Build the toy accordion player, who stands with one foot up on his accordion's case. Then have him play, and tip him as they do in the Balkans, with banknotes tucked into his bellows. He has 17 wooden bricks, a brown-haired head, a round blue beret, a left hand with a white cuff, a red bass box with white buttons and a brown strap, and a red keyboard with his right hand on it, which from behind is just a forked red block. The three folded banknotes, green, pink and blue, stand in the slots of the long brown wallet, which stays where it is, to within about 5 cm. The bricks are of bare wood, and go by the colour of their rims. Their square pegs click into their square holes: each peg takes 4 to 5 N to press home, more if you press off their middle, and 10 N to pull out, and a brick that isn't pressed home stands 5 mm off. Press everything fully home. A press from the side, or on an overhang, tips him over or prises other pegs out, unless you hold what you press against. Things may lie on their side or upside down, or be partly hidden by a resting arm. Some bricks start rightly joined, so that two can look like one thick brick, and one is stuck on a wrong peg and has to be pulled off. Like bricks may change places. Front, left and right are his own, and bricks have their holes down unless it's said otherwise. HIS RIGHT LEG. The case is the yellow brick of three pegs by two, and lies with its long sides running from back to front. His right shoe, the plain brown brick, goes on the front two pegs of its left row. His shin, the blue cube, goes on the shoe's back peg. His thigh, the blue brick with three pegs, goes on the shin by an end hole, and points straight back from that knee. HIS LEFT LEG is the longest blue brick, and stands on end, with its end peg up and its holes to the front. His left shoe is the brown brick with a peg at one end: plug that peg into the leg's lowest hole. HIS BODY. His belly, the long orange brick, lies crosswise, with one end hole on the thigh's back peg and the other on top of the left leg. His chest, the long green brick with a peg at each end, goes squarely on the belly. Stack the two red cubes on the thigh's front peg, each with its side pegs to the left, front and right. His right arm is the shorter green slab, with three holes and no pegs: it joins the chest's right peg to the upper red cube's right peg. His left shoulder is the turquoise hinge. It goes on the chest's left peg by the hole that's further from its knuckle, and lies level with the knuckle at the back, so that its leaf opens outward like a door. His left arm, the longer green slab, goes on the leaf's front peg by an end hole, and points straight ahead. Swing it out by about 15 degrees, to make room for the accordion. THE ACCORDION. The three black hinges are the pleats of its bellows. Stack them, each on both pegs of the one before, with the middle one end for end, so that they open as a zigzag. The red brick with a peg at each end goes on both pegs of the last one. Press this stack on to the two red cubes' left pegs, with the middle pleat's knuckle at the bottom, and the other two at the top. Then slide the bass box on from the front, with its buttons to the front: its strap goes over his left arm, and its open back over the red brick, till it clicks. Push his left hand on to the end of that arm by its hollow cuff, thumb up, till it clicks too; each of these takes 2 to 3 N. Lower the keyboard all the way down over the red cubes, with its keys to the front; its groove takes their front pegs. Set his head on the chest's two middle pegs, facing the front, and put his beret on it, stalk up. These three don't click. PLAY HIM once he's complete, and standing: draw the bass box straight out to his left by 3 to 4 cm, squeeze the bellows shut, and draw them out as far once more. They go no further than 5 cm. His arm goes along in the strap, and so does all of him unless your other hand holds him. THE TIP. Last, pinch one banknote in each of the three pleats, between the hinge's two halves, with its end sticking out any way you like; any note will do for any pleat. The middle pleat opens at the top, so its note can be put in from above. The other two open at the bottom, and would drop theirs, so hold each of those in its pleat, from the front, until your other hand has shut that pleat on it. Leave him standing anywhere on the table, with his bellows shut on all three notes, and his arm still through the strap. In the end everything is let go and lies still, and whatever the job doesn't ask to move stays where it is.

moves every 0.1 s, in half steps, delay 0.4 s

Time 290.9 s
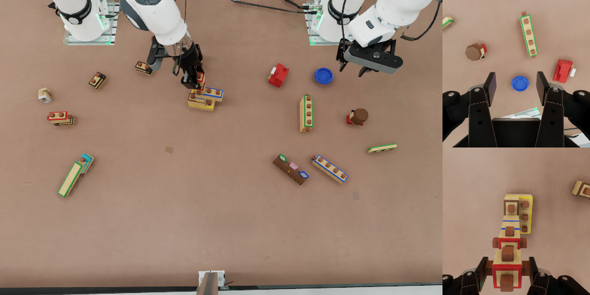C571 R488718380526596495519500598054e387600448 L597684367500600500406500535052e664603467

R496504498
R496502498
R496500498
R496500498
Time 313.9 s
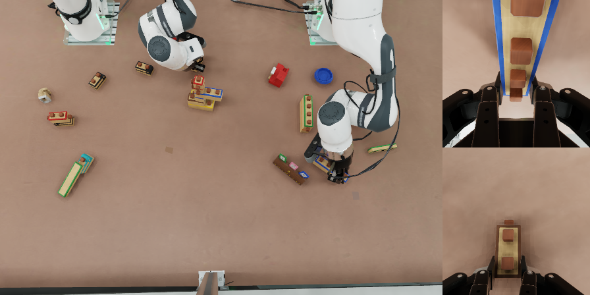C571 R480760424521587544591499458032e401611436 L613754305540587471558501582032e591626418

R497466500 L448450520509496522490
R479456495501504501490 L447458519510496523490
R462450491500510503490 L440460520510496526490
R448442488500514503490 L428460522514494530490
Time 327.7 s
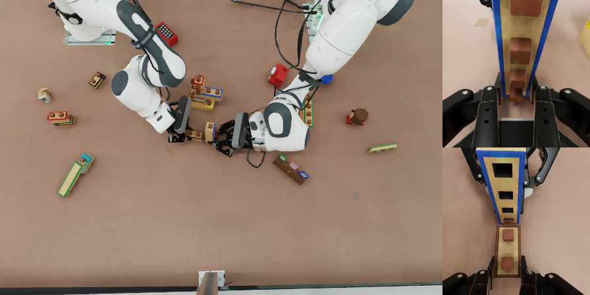C571 R478760348548587491481500402032e400622419 L494761345414548518518495598032e598644402

L500504503
R503500500 L500504503
R507500499 L500504503
R513500499 L500504503
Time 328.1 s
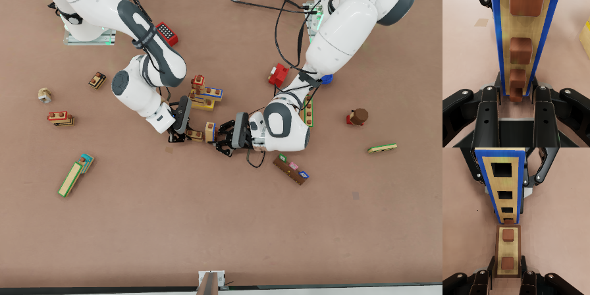C571 R478760348548587491481500402032e401622419 L494761345414548518518495598032e598644402

R516500499 L500504503
R517500501 L500504503
R517500501 L500504503
R517500501 L500504503
R517500501 L500504503
R517500501 L500504503
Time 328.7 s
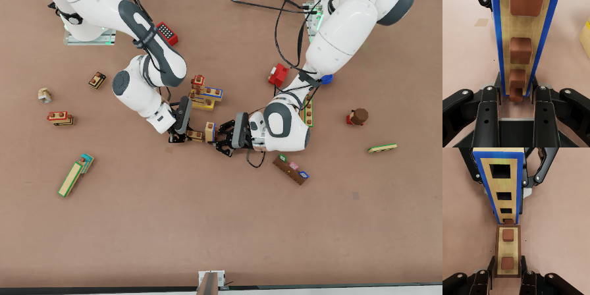C571 R478760347547588491481500402032e401622420 L494761345414548518518495598032e598644402

R517500501 L500504503
R517500501 L500504503
R517500501 L500504503
R517500501 L500504503
R517500501 L500504503
R517500501 L500504503
R517500501 L500504503
R517498504 L497504503
R514496506 L496504501
R515494508 L496506501
R517494509 L497508500
R518492511 L497508497
R519492512 L499510496500500497490
R521490514502498496490 L499512493
R522488515 L499512493
R523488517 L500514492499498496490
R523488517 L500514492
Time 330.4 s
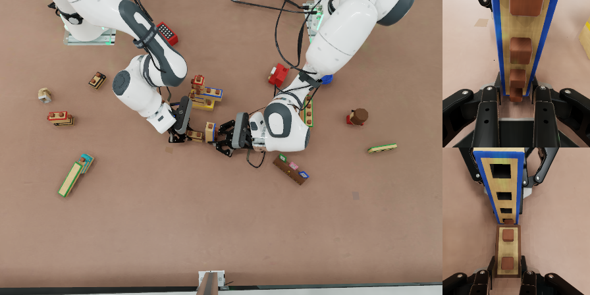C571 R478760347547588491481500402032e401622420 L494761345414547519518495598032e598644402

R523488517 L500514492
R523488517 L500514492
R519490512 L499510496
R517494509500500497490 L496508498500500497490
R517496506 L496504501
R515496502 L494502505
R515496502 L498502504
R515496502 L500504503
R515496502 L500504503
R515496502 L500504503
R515496502 L500504503
R515496502 L500504503
R515496502 L500504503
R515496502 L500504503
R515496502 L500504503
R515496502 L500504503
R510498502 L500504503
R504498502 L500504503
R500498503 L500504503
R496498504 L500504503
R493498504501502499490 L500504503
R494498505 L500504503
R496498504 L500504503
R496498504 L500504503
R497498503 L500504503
R497498503 L500504503
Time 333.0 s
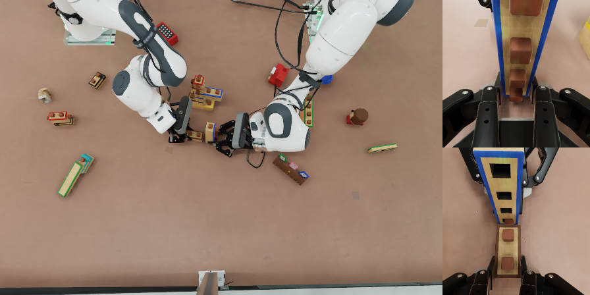C571 R478760347547588491480500402032e401622419 L494761345414547519519495598032e598644401

R497498503 L500504503
R497498503 L500504503
R497498503 L500504503
R497498503 L500504503
R497498503 L500504503
R497498503 L500504503
R497498503 L500504503
R496498504 L500504503
R495498507 L500504503
R495498507 L500504503
R495498507 L500504503
R495498507 L500504503
R495498507 L500504503
R495498507 L500504503
R494498505 L500504503
R496498504 L500504503
R496498504 L500504503
R493498501 L500504503
R493498501 L501504501
R492498500 L501504501
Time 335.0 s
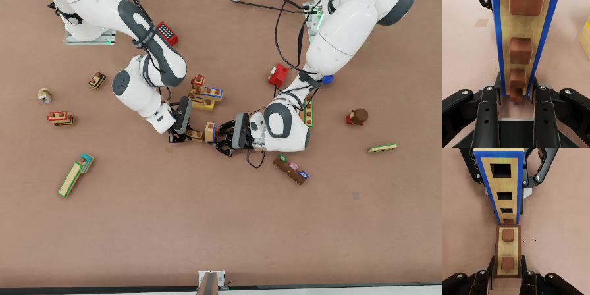C571 R478760348548587491480501402032e400622419 L494761345414547519519495598032e598644402

R492498500 L503504500
R492498500 L503504500
R497498500500498500490 L503504500
R504498499 L503504500
R509498498 L503504500
R510498496 L503504500
R511498498 L503504500
R511498498 L503504500
R511498498 L503504500
R511498498 L503504500
R511498498 L503504500
R511498498 L503504500
R510498496 L503504500
R510498496 L503504500
R510498496 L503504500
R509498498 L504504499
R507498496 L504504499
R507498496 L504504499
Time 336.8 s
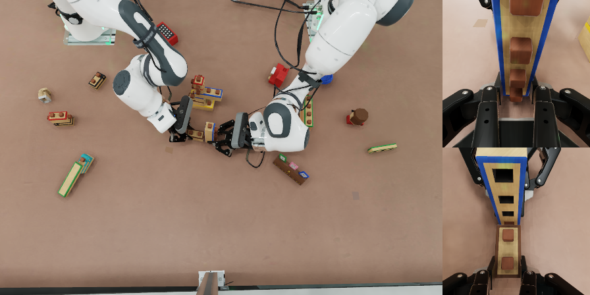C571 R479760348547588491480501402032e401622419 L494761345414547519519495598032e597644402

R516498497500498497490 L499502501
R524496497 L493500504500500500490
R530494497500498494490 L490498507
R536492498500498494490 L484496509
R534492496500498494490 L484496509
R538490498499498493490 L480494510500502503490
R541488498499498493490 L474492513
R540486496499498493490 L475492512
R545484497500498492490 L470490514
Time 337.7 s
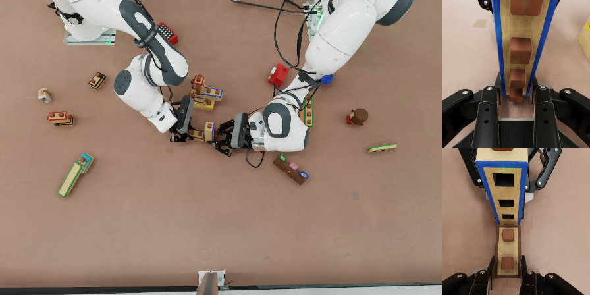C571 R480760348548587491481501402032e401622419 L494761346414547519519495598032e597644402

R551482497500498492490 L464488517
R553482496500498492490 L464488517
R553482496500498492490 L464488517
R553482496500498492490 L464488517
R551484497500498492490 L465488515
R551484497500498492490 L465488515
R551484497500498492490 L465488515
R551484497500498492490 L465488515
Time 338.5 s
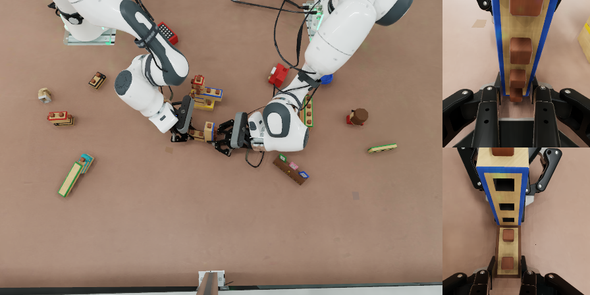C571 R480760348548587491481501402032e401622419 L494761346414547519519494598032e597644402

R551484497500498492490 L465488515
R551484497500498492490 L465488515
R551484497500498492490 L465488515
R551484497500498492490 L465488515
R540486496499498493490 L474492513
R533490497500498494490 L481494509
R531490496 L483494508
R524492497 L487496506499500501490
R519494497 L493498504
R514496498500500497490 L497500503
R509498498 L501502499499500499490
R503500497 L507504496
L507504496
L507504496
L507504496
L507504496
L507504496
L507504496
L507504496
L507504496
L506504497
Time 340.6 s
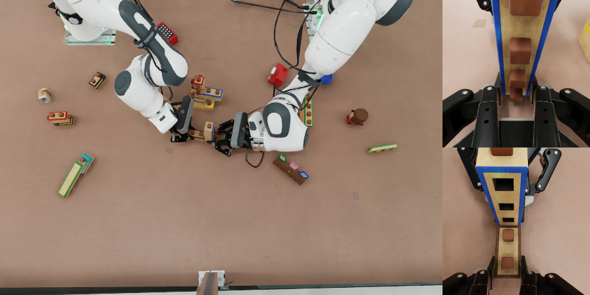C571 R480760348549587492480501402032e400622419 L494761346414547519519494598032e597644402

L507504496
R501502499499498501520 L506504497499500499514
R501502499499498501520 L506504497499500499514
R501502499499498501520 L506504497499500499514
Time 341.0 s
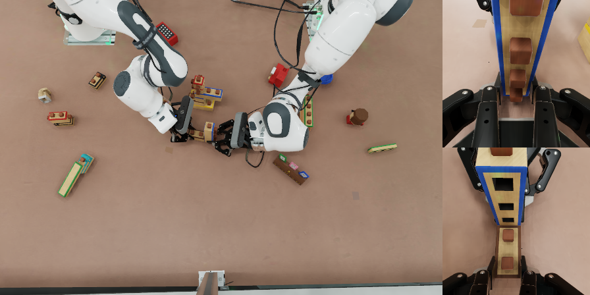C571 R480760348549587492480502402032e400623418 L494761346414547519519494598032e597644402

R500502497499500501512 L507504496499500499511
R492508500 L506498495
R487510498 L507498493
R487510501 L507498493
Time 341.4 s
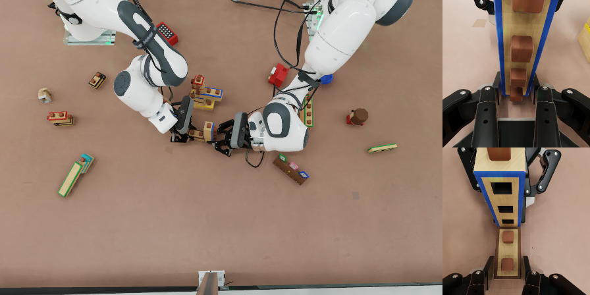C571 R481759348550586492481501402052e400623418 L494761346414548520519494598046e597644402

R487512501 L507498493
R487512501 L507498493
R487512501 L507498493
R487512501 L507498493
R487512501 L526488490
R487510501 L543478485
R489508502 L567464485496502498500
R490506501 L588450487496504498500
R493502501 L594440496497506500500
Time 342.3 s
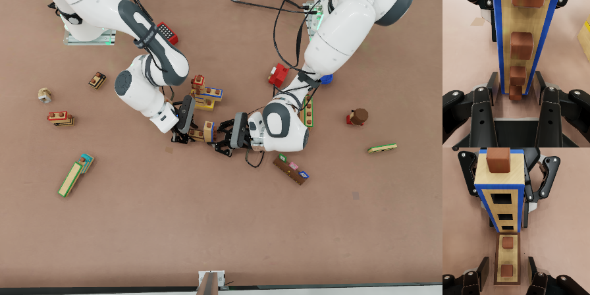C571 R482759348550586491481501402052e400623418 L494761346414548520519494598046e597644402

R493502501 L597428512492514497500
R493500501 L597424523485520492500
R493500501 L585428531482522492500
R483482502 L584430540478528490520
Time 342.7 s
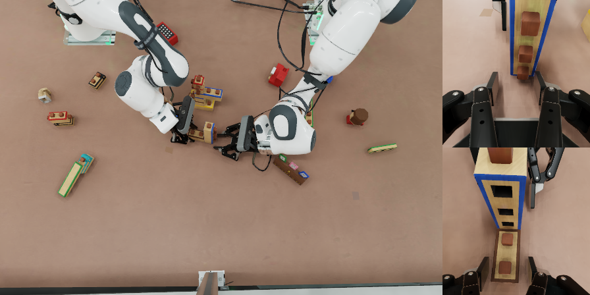C571 R481760348549587491480501402052e400623418 L503761341416551518519497598046e600641402

R471466504 L585434547472534487520
R457440509 L583440547471536486520
R444416516503502503500 L577444546472536487508
R438410524 L563450546476530489500
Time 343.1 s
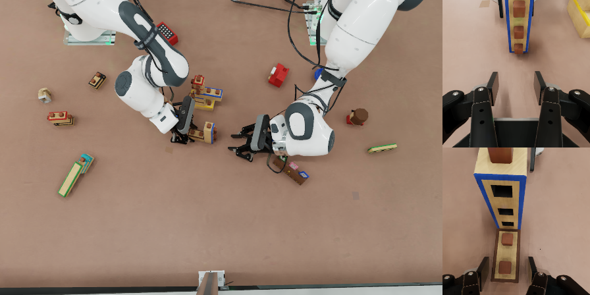C571 R481760348549587491480501402052e400623418 L516755340422559521528503596046e604634405

R429406535507508505500 L556458547479530489500
R421408541510512505500 L552462545479528489500
R414412545512516508500 L552464545478530488500
R431434543511512506500 L539468537483522494500
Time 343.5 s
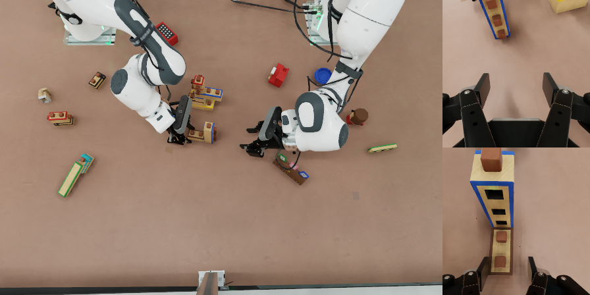C571 R477753345549587489480499402052e397619421 L527750342432569524543512589066e606626410

R430436545511516509500 L541468536482522492500
R428438546512520511500 L545470535479522492500
R421432547514524512500 L552470537476526489500
R437444544512520508500 L539470535482520492500
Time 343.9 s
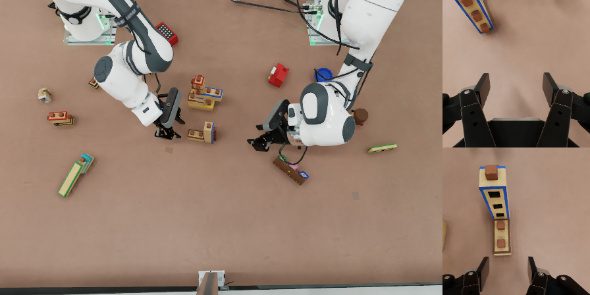C571 R468742347546588488474501403052e392610429 L534748344440576525555516582066e606621414

R433440545512522508500 L541468536482522492500
R426438546512524508500 L544468536481524491500e523454549
R416432547515528511500 L552468537476526489500e526452552
R431444543512522508500 L539470535483520494500
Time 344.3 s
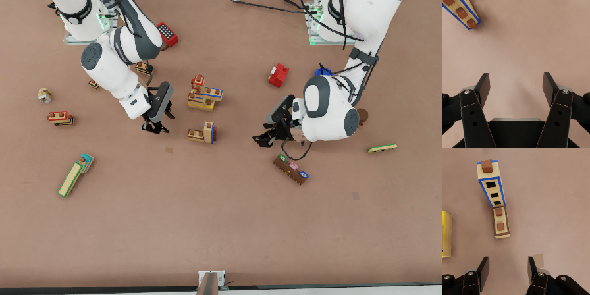C571 R460734349540591487465502406052e387605436 L540746346447582524564520575066e607617418

R430440545512524508500 L542468537483520494500
R428440546512526508500 L548468538482524492500
R418436547514530509500 L553470538478526490500
R434448543511524506500 L542472537483522494500
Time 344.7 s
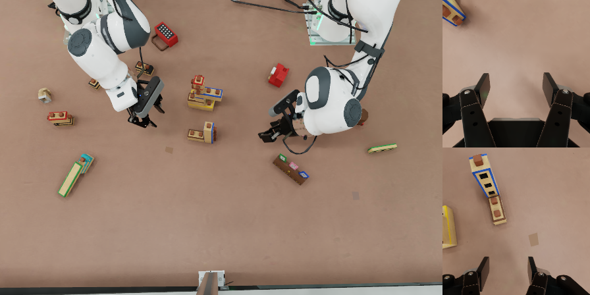C571 R451727351534593487454504411052e381600443 L545744347455587520572521566066e608613422

R430444542512524508500 L543470539483522494500
R423440543514526509500 L546470539482524492500
R414436543515530511500 L553470538479526489500
R430446536510524508500 L542474537485522492500
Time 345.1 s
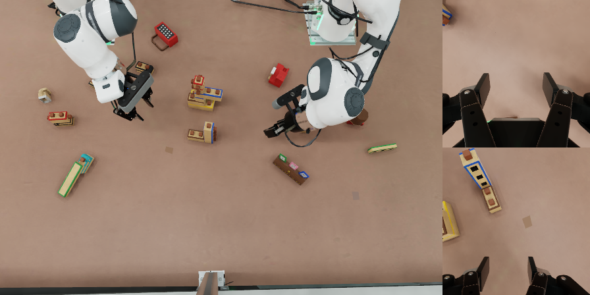C571 R443720353528595487443505418052e375597450 L551742348462591516579522557066e609610426

R427444536510524508500 L545472538483522491500
R423444540511526509500 L548472538482524489500
R414438543514530512500 L553472538478526488500e531464564
R432450538511524509500 L543476539483522491500e528468555
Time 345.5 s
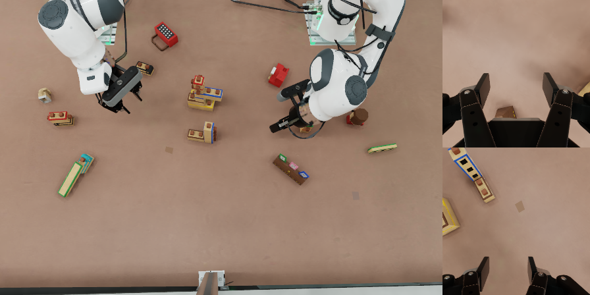C571 R434712355522597489434506425052e369595457 L556740349469594512585522547066e611607431

R432444535510526508500 L546474539483522491500
R429442535511528509500 L553474538482524489500
R420436537512532511500 L560472537479526486500
R436446531508524509500 L549476536486520491500
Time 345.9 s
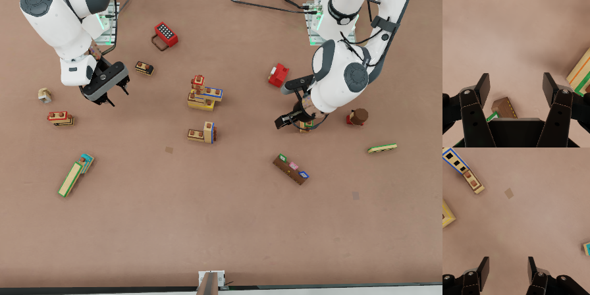C571 R424705358516598491425506434052e365595464 L561739351476597506591520536066e613604435

R436440528508524509500 L552474539485522489500
R433438531509526510500 L558474537481526488500
R429436532512528511500 L562476536479528486500
R429434529512528511500 L573476539475532482500
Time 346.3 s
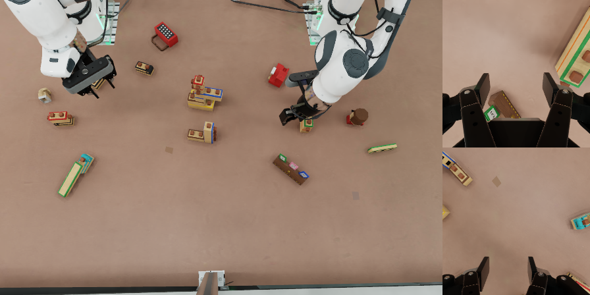C571 R415698361510599493417505444052e362594469 L567737352482598499595517526066e615601440

R431436528512528511500 L584478540471536480500
R441444527508524509500 L590494537470536479500
R452454525507520507500 L588506534471534480500
R466466522505514506500 L572512532480526483500
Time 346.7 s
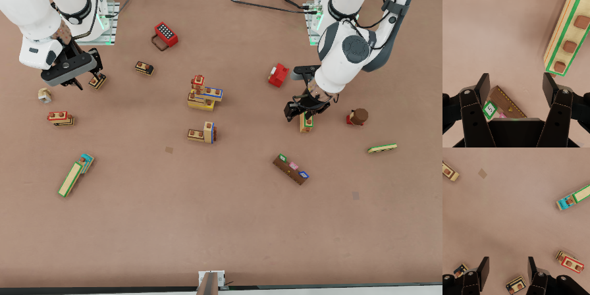C571 R406691364505600497411503455052e360595474 L572735353488599491598513513066e616599446

R478476520506510503500 L553520525488516489500
R486484518504506502500 L535522517493508493500
R488488516 L524522511496502496500
R489488515 L518524508
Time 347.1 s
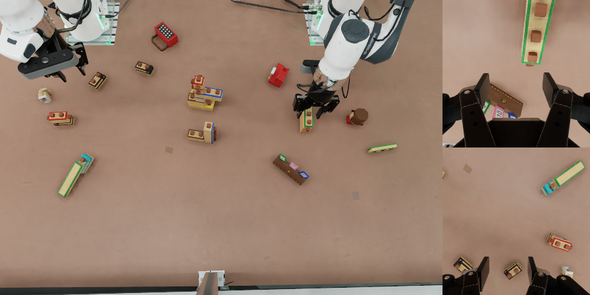C571 R399685365501600499407500464052e359595476 L582736355495597477600503494066e618597450

R489488515 L517522506
R489488515 L517524506
R489488515 L517524504
R489488515 L515524502
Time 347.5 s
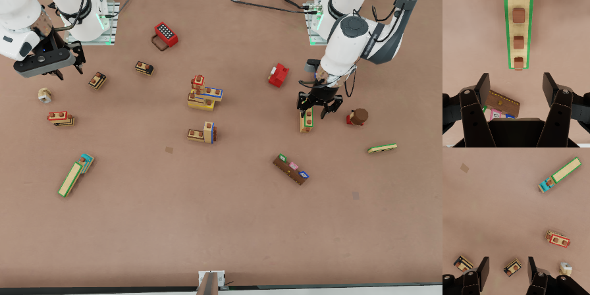C571 R399685365500600499406500465052e359595477 L584738356497596474600500490066e619597450

R491488514 L514524501
R492490510 L514520501
R495494507 L513514499
R498498504 L513508499
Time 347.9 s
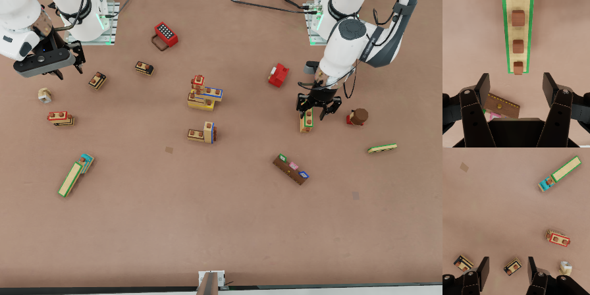C571 R399685366500600500406500465052e359595477 L585741356497596474600500490066e619598447

L511504498
L513502499
L513502499
L513502499
